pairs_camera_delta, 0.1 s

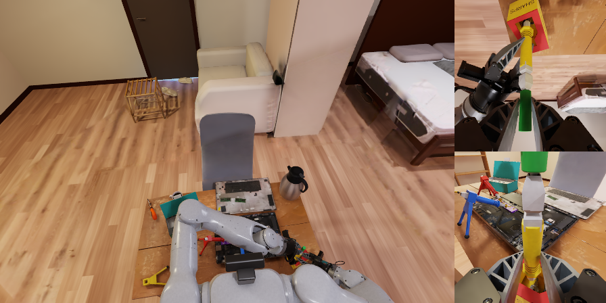R 354 518 1045, -67 -12 73, 64 -59 49, 18. L 342 448 968, 78 39 50, -5 -75 66, 14. Camera 1251, -3 -66 -75

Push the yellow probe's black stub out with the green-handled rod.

R: position x=+3 y=+1 z=+2 rotation rx=-0.2 ry=+0.3 rz=+0.1 grip=-18 | L: position x=+1 y=-24 z=-28 rotation rx=+0.4 ry=+0.9 rz=-0.5 grip=-14
